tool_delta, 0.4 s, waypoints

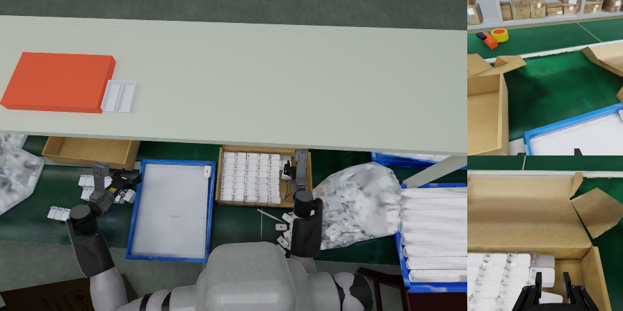R 233 1083 406, 4 62 79, 100 1 -5, 28. L -423 1032 347, 26 57 78, 95 -2 -31, 70. Camera 1228, -1 93 38, 100 1 0

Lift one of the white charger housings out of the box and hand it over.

R466464512496497502496
